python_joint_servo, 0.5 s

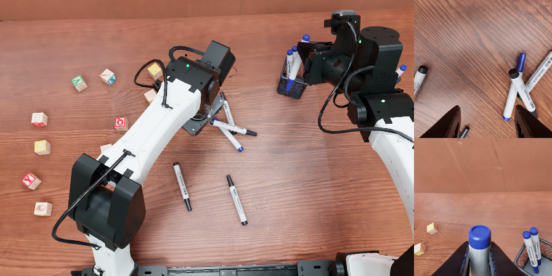R joints 3 85 67 -11 -23 11, 448 -165 279, 79 42 -44, 28 -89 -34, 14. L joints -30 113 98 -70 -8 -76, 356 67 149, 16 6 -99, 71 -70 7, 40. Camera 29 32 896, 35 2 -94, -3 -100 -3
right.servo_j([0.061, 1.491, 1.176, -0.185, -0.403, 0.189])
right.gripper.move(0.014)
left.servo_j([-0.528, 1.968, 1.716, -1.214, -0.133, -1.320])
left.gripper.move(0.040)

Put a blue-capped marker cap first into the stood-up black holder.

right.servo_j([-0.037, 1.693, 1.075, 0.339, -0.439, -0.115])
right.gripper.move(0.000)
left.servo_j([-0.643, 2.375, 2.250, -1.400, 0.003, -1.826])
left.gripper.move(0.041)
